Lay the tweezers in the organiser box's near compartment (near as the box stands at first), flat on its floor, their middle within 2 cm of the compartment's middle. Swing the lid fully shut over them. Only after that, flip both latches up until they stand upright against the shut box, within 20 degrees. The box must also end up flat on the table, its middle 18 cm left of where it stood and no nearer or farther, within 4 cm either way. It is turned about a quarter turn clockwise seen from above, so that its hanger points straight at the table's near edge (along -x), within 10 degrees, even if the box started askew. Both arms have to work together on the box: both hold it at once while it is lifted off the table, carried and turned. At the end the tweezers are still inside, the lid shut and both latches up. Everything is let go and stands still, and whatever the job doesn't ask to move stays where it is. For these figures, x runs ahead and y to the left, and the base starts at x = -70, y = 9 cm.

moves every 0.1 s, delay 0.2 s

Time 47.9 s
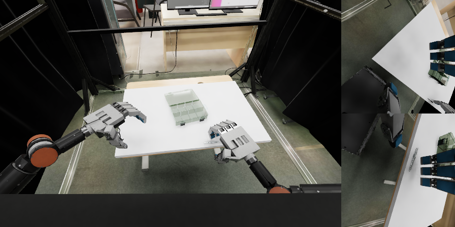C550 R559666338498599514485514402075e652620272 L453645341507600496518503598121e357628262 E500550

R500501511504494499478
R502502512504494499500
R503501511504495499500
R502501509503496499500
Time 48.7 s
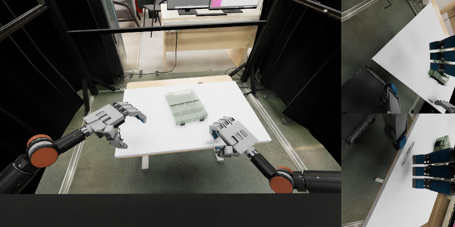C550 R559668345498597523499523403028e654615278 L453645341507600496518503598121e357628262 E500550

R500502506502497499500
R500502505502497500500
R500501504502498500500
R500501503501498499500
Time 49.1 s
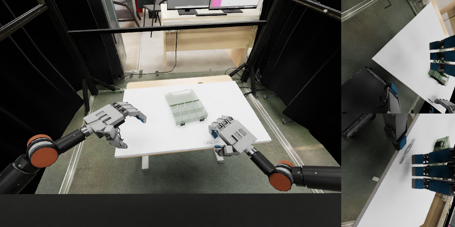C550 R559669348497597526504526404030e654614280 L453645341507600496518503598121e357628262 E500550

R501501502501498499500
R502502501502498500500
R502503500502498500500
R502502500502498499500
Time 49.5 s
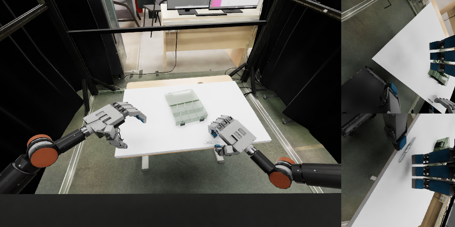C550 R559670349496596528507528404030e653613281 L453645341507600496518503598121e357628262 E500550

R502501500
R502502500501498500500
R501502500
R501501500501499499500
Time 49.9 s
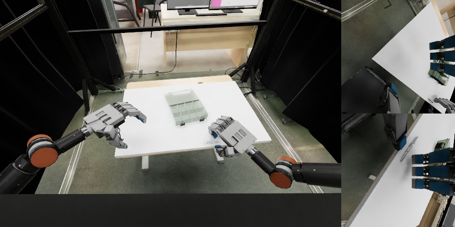C550 R560671348496595530510530405030e653613282 L453645341507600496518503598121e357628262 E500550

R501501499
R501502500
R500502500
R500502499
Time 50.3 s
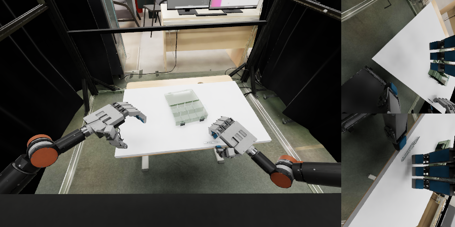C550 R560671348497595530511531405030e653612282 L453645341507600496518503598121e357628262 E500550

R500502499
R500502499
hold
hold
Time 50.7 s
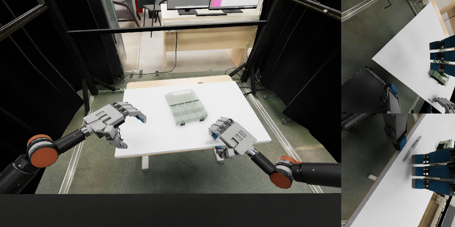C550 R560672348497595530511531405030e653613282 L453645341507600496518503598121e357628262 E500550

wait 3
R499500501
R499499502
hold
R500500501
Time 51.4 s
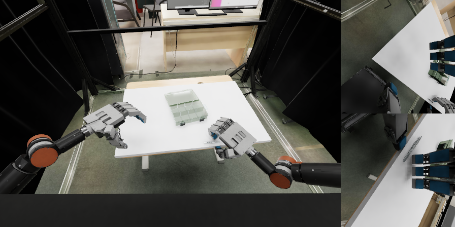C550 R560672348497595530511531405030e653613282 L453645341507600496518503598121e357628262 E500550

R500500502
R499500503
R499500503
R500499503
R500500500
